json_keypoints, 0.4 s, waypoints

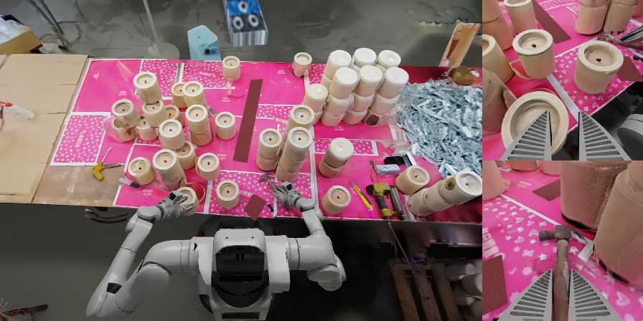R 478 -215 18, 59 36 -72, 52 -85 0, 25. L 358 253 168, 48 -39 -78, -64 -77 0, 43. Camera -133 3 1525, 47 -1 -88, -2 -100 0
{"right": {"points": [407.6, -258.4, 105.0, 466.5, -195.8, 18.4, 489.9, -234.2, 18.2]}, "left": {"points": [300.2, 300.7, 262.1, 337.3, 229.0, 167.9, 377.8, 277.7, 168.1]}}

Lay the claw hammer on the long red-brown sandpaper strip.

{"right": {"points": [409.1, -232.1, 138.6, 475.1, -179.8, 52.6, 485.5, -196.9, 52.4]}, "left": {"points": [300.1, 300.4, 262.3, 336.9, 228.4, 168.0, 378.1, 277.9, 168.2]}}
